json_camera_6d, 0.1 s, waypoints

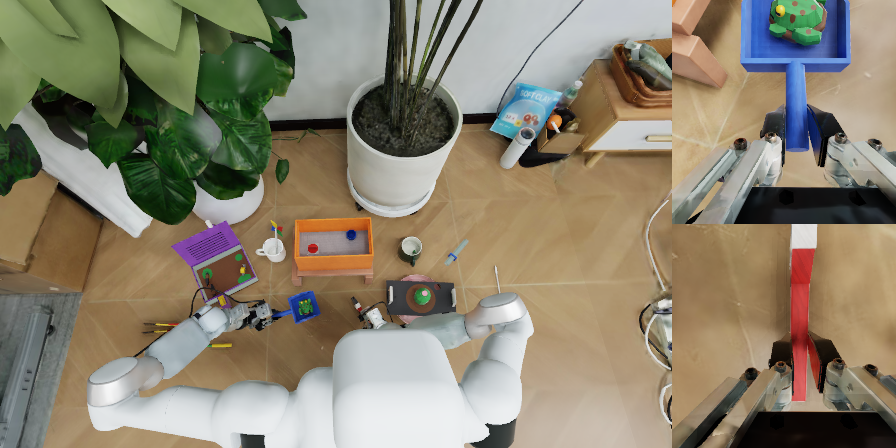R 122 382 1454, -18 7 98, 86 -48 20, 14. L -207 333 1353, 62 12 78, 34 86 -39, 17. Camera 1506, -2 -41 -91
{"right": {"position": [0.122, 0.382, 1.454], "rotation": [-0.484, -0.875, -0.024, 0.856, -0.479, 0.197], "gripper": 0.014}, "left": {"position": [-0.207, 0.333, 1.353], "rotation": [0.710, -0.506, -0.490, 0.336, 0.855, -0.395], "gripper": 0.017}}

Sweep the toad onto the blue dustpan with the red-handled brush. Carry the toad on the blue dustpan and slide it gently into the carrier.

{"right": {"position": [0.122, 0.382, 1.454], "rotation": [-0.485, -0.874, -0.024, 0.855, -0.480, 0.196], "gripper": 0.026}, "left": {"position": [-0.235, 0.320, 1.352], "rotation": [0.700, -0.528, -0.480, 0.374, 0.845, -0.383], "gripper": 0.000}}
